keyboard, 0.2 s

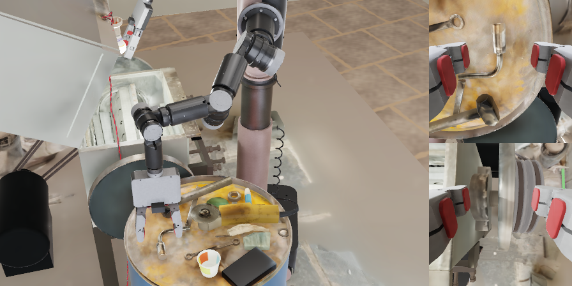R -434 1236 2342, -45 89 -12, -25 0 97, 106. L -180 1303 1199, -1 100 -1, -99 -1 -14, 106. Base. Head 24 60. Camera 1378, 0 61 79, 100 0 0

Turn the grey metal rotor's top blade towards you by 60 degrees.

R> a3 f4 w3 x6
